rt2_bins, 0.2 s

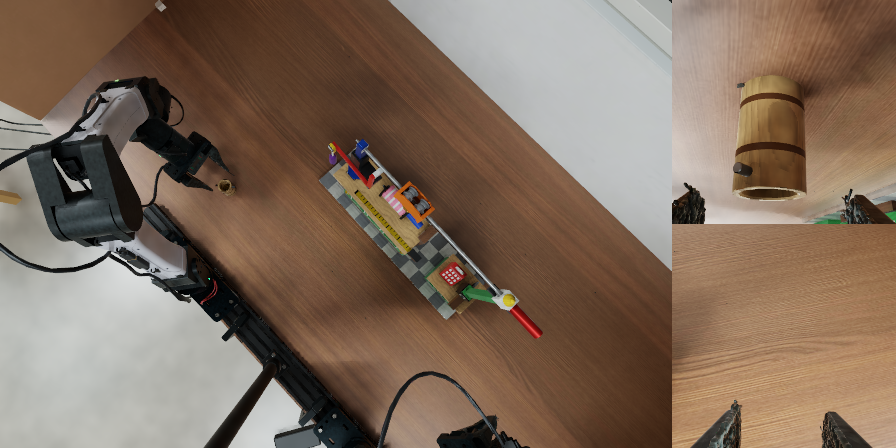R 236 -308 229, 76 -19 -63, -24 -97 0, 31. L 179 376 64, 11 -60 -80, 98 18 0, 52. Camera 236 56 911, 7 8 -99, 72 -69 -1

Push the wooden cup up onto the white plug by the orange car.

0 128 128 128 128 128 128 167 129 124 123 128 128 128 109
